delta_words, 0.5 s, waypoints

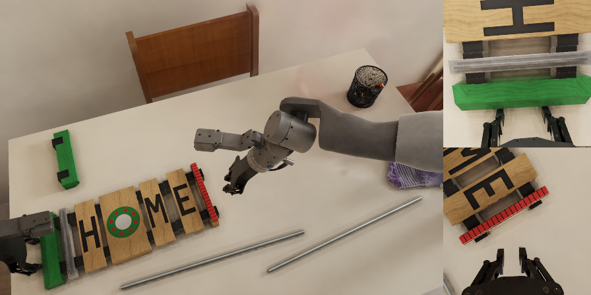R 15 737 357, -42 91 4, 14 2 99, 22. L -426 794 206, 22 97 12, 36 3 -93, 55. Camera 811, 0 85 53, 100 0 0

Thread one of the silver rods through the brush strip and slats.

R right 17 down 13 near 147 tipaway 2 ccw 25 tipright 15 open 1 L right 0 tipaway 0 open 1
